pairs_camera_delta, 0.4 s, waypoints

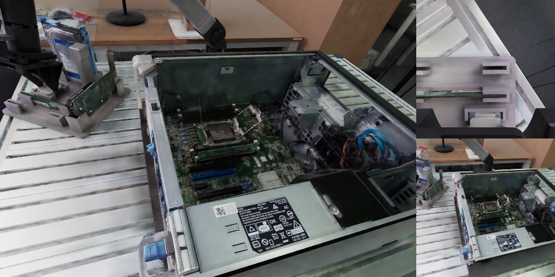R -410 -138 583, -19 86 47, -95 -28 13, 39. Camera 398, 11 -69 -71

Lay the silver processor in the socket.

position x=+5 y=-27 z=-28 rotation rx=-0.2 ry=+0.1 rz=-0.1 grip=-6
